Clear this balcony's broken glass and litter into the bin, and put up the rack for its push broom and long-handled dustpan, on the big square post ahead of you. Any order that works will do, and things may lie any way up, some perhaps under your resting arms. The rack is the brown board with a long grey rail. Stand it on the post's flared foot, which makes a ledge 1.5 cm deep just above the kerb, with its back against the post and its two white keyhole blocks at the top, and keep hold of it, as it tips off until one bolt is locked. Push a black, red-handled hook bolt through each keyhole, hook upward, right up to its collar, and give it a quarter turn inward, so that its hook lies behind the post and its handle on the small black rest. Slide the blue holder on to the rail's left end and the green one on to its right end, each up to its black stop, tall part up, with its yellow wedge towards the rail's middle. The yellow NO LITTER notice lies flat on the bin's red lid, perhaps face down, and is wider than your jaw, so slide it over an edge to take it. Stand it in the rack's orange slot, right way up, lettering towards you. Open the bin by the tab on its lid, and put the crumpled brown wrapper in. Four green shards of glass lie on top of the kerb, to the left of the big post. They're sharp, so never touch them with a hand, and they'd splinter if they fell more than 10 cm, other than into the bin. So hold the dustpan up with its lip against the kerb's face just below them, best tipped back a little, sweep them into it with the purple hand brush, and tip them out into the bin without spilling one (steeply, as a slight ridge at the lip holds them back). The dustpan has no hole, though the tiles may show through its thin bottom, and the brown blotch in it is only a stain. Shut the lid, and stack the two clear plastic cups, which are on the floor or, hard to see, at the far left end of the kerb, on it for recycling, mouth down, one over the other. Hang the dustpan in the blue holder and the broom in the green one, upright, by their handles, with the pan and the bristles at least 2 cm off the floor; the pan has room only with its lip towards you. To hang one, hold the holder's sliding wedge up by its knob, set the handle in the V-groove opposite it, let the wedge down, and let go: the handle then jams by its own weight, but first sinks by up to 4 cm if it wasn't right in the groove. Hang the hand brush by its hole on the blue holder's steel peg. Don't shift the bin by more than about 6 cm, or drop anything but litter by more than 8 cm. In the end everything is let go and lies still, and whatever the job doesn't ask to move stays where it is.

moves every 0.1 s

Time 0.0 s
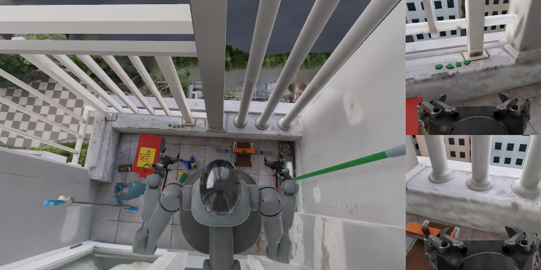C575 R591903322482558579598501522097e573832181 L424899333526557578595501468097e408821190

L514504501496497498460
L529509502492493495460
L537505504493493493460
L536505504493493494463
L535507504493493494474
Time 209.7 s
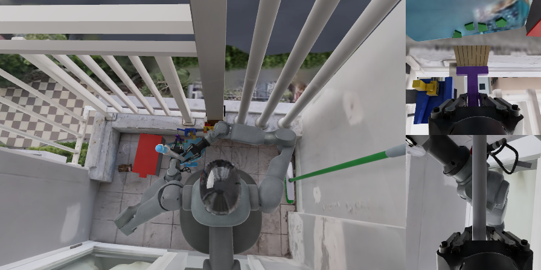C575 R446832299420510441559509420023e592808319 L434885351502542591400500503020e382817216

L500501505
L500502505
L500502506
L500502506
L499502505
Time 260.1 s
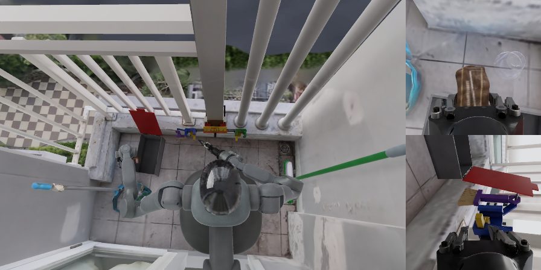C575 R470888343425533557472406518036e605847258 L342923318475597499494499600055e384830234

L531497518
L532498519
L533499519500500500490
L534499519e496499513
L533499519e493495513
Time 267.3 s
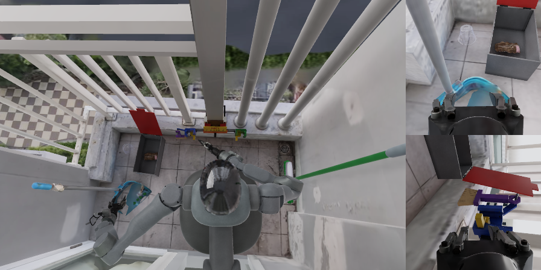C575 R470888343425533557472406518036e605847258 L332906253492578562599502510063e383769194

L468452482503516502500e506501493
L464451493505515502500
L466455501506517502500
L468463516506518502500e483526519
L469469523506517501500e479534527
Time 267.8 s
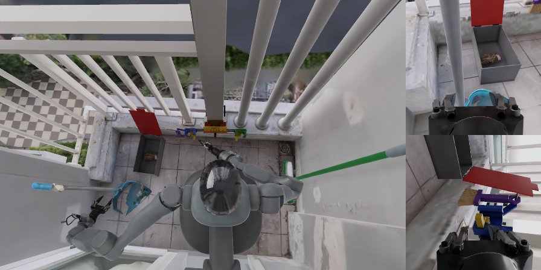C575 R470888343425533557472406518036e605847258 L320883253517572567596502473063e381775197

L478481517504509501500
L486493504
L497499495
L499500497
L499500498
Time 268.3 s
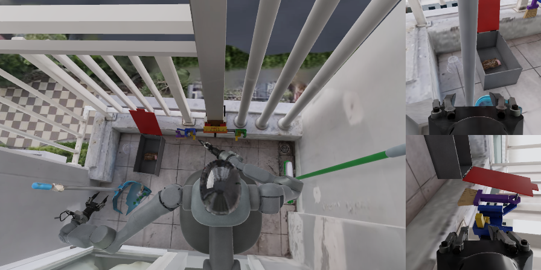C575 R470888343425533557472406518036e605847258 L315880256520570568595504469063e377780202

hold
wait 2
L501508508
L502517517
L504519522
L504516519
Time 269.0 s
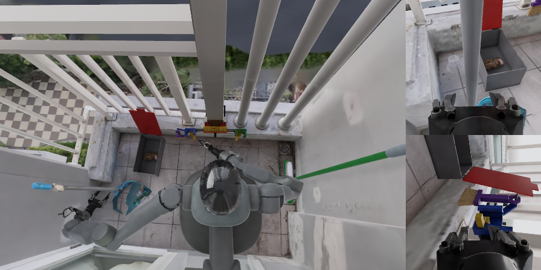C575 R470888343425533557472406518036e605847258 L316886261519571568595504469063e376782204

L502512512e500512502
L502510510e501512500
L501506510
L501506507
L502505504
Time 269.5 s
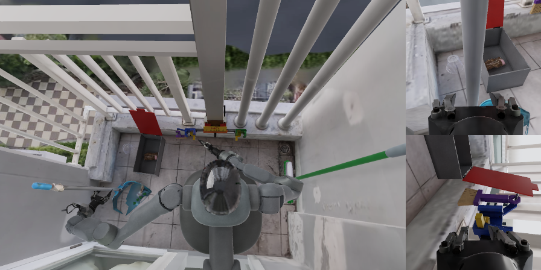C575 R470888343425533557472406518036e605847258 L317890266519571568595504469063e376786204

L502504505
L501504506
L502505507
L502505507e502509500
L502504506e502508499
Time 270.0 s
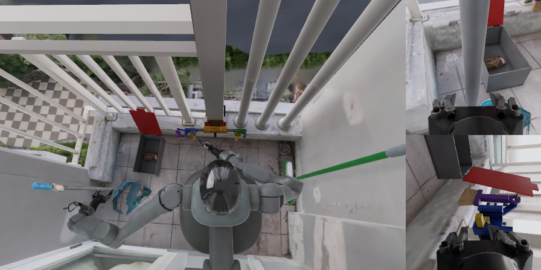C575 R470888343425533557472406518036e605847258 L317893268520571568595504469063e376788205

L501500504501499500460
L500500501501500500460
L500500500500500500460
L499500500500500500467
L500500500500500500478
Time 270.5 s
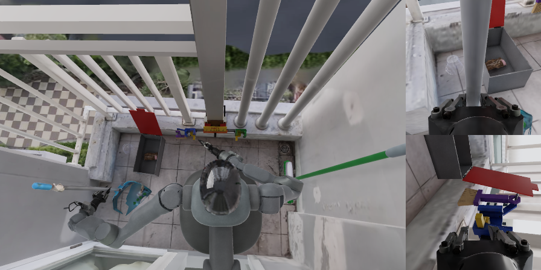C575 R470888343425533557472406518036e605847258 L317893269519570568595504469023e377788204

L500500500500500500478
L500500500500500500478
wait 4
L500486500
L500472500
L499463502
L501464504
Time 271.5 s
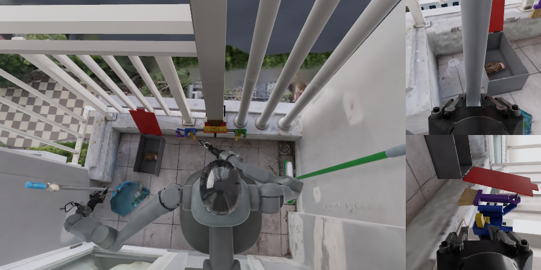C575 R470888343425533557472406518036e605847258 L317883268519571568595504469023e378781201

L501464503
L501464503
L500464502
L500464502
L500463502
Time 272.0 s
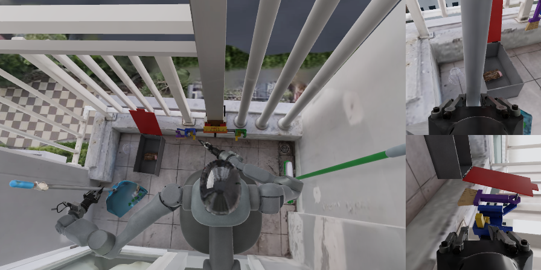C575 R470888343425533557472406518036e605847258 L317867268519571568595504469023e380771198

L500463503
L500470511501497500490e510493489
L500476518501495500490e511499487
L501486531502492500490
L501495539502490500490
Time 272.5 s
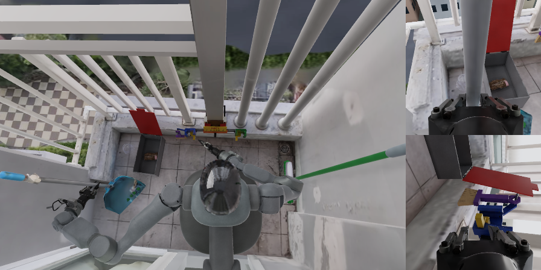C575 R470888343425533557472406518036e605847258 L316856275512571569598504480023e384766193

L505500535501492499490e507510491
L504499534501492500490e508516490
L501497538502489501490
L503497537502492500490
L505499536502492500490
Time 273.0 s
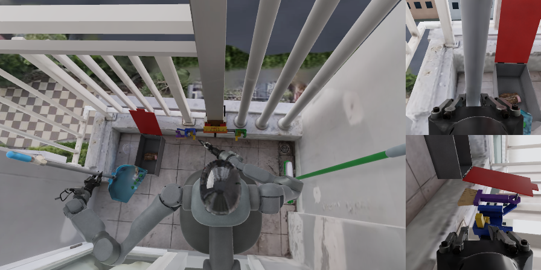C575 R470888343425533557472406518036e605847258 L316858291499571570600504498023e386771191

L501500538501490500490e500517499
L504498537502493500490e499519500
L503496538502492500490
L502497539501490500490
L505496538502492500490
